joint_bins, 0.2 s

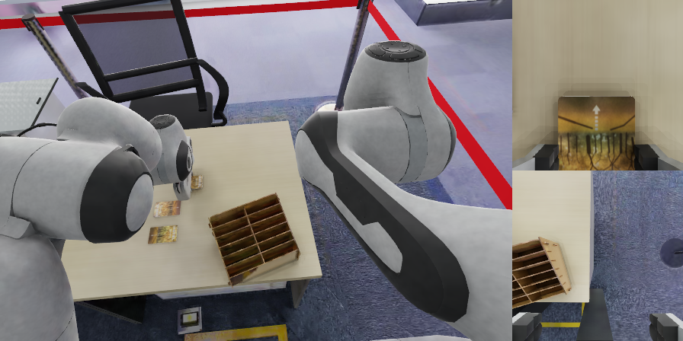R joints -1 -40 1 -153 -1 114 45, 336 -253 309, 1 -2 -100, 0 -100 2, 78. L joints -25 33 15 -119 -17 151 -43, 574 152 16, 1 -1 -100, 100 0 1, 53. Camera 34 -61 777, 59 -2 -81, -9 -100 -4

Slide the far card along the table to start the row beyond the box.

128 128 128 128 128 128 128 255 128 128 128 128 128 128 128 165
